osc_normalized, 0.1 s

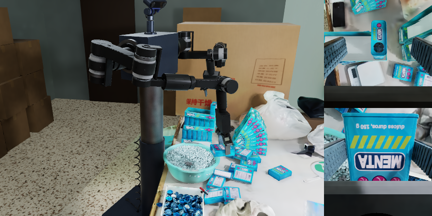R 528 -76 232, 10 9 -99, 64 -77 -1, 79. L 303 331 360, -8 53 -84, 99 16 0, 84. Base. Camera 889 -1253 884, -49 80 -34, 85 52 0

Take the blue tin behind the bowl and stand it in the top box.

[-0.159, 0.208, -0.026, 0.102, 0.057, -0.021, 0.08, 0.000, 0.000, 0.000, 0.000, 0.000, 0.000, -1.00, 0.000, 0.000, -0.002]
